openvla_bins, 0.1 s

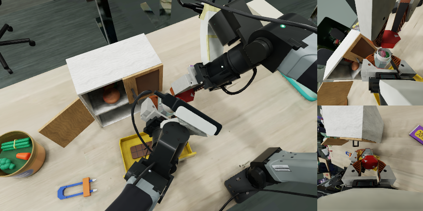R 71 -37 532, -56 33 76, 74 -20 64, 63. L 14 5 596, 1 -64 76, 78 49 39, 63. Camera 659, 0 -46 -89

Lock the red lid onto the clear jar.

126 131 132 128 129 128 112 128 128 128 128 128 128 112
